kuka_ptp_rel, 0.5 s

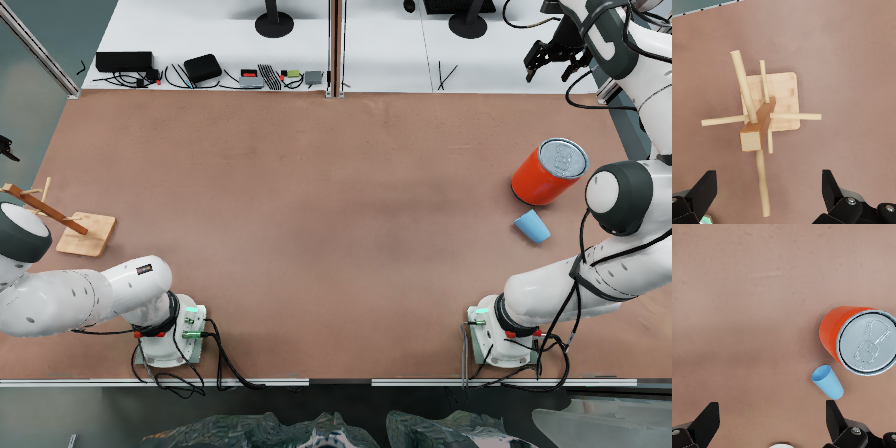R joints 2 2 -3 -83 -2 80 1, 533 -543 504, -8 -4 -100, -2 -100 4, 89. L joints 25 -19 20 -124 6 107 -33, 306 876 382, 4 0 -100, 97 -23 4, 88. Camera -188 19 1151, 42 -1 -91, 0 -100 1

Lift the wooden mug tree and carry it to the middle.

L: PTP_REL {A1 0.81, A2 0.60, A3 1.00, A4 -0.57, A5 0.01, A6 1.51, A7 -1.04}
